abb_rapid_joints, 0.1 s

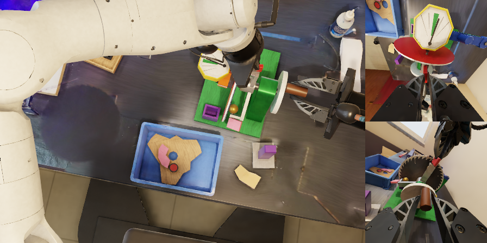R joints -44 -19 18 -84 36 -39 42, 430 -182 167, 28 90 -33, 87 -9 49, 30. L joints -25 -76 33 -84 93 -40 33, 440 -84 232, 3 -37 -93, 99 11 -1, 8. Camera 107 1 1068, 23 4 -97, 18 -98 0
T_ROB_R: MoveAbsJ [-43.8,-19.0,18.0,-84.3,36.4,-39.3,42.3], vmax, fine, tool0;
T_ROB_R: g_MoveTo 30.1;
T_ROB_L: MoveAbsJ [-24.9,-76.2,32.5,-83.8,93.1,-40.0,33.0], vmax, fine, tool0;
T_ROB_L: g_MoveTo 8.0;

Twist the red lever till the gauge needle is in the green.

T_ROB_R: g_MoveTo 30.0;
T_ROB_L: MoveAbsJ [-24.4,-75.0,30.8,-85.9,87.0,-43.9,25.1], vmax, fine, tool0;
T_ROB_L: g_MoveTo 0.0;
